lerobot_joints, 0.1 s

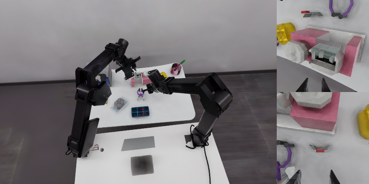R joints 35 100 50 -9 12 17, 342 -112 97, 51 13 -85, 23 -97 -1, 34. L joints -27 136 124 -61 23 143, 439 -2 156, 2 -47 -88, -12 88 -47, 14. Camera -115 12 931, 46 -3 -89, -10 -100 -2
{"right_j1.pos": 35.3, "right_j2.pos": 100.0, "right_j3.pos": 50.3, "right_j4.pos": -8.8, "right_j5.pos": 12.0, "right_j6.pos": 17.4, "right_grip.pos": 39, "left_j1.pos": -26.7, "left_j2.pos": 136.4, "left_j3.pos": 124.2, "left_j4.pos": -61.0, "left_j5.pos": 22.6, "left_j6.pos": 142.6, "left_grip.pos": 16}

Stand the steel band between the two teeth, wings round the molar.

{"right_j1.pos": 35.3, "right_j2.pos": 100.1, "right_j3.pos": 50.3, "right_j4.pos": -9.1, "right_j5.pos": 12.7, "right_j6.pos": 17.7, "right_grip.pos": 40, "left_j1.pos": -23.8, "left_j2.pos": 132.7, "left_j3.pos": 120.0, "left_j4.pos": -59.6, "left_j5.pos": 29.1, "left_j6.pos": 130.3, "left_grip.pos": 16}
